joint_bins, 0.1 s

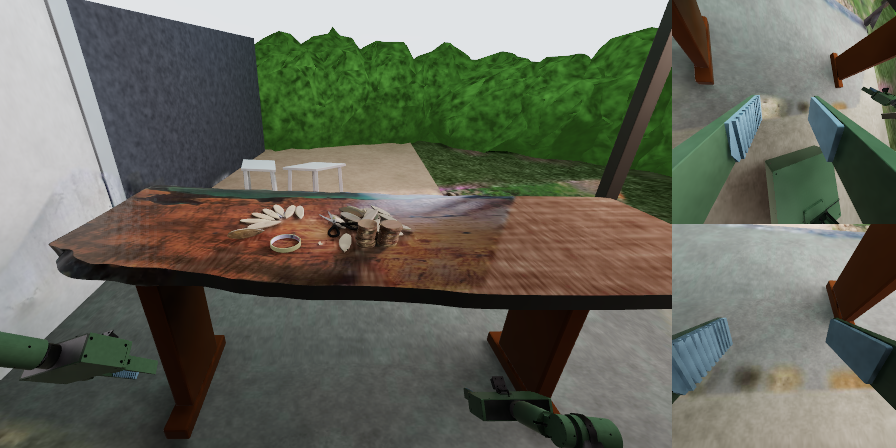R joints 108 -79 -87 -82 16 53 -6, 684 -389 -306, 74 2 -67, 2 -100 -1, 86. L joints -105 -60 96 -133 -51 96 -37, 562 373 -62, 48 -44 -76, -14 -89 43, 45. Torso joints 505. Base. Camera 132 -1 456, 90 0 -44, 0 -100 0

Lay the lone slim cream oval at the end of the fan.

128 128 128 128 128 128 128 255 108 130 139 126 122 149 102 132 128 128 128 128
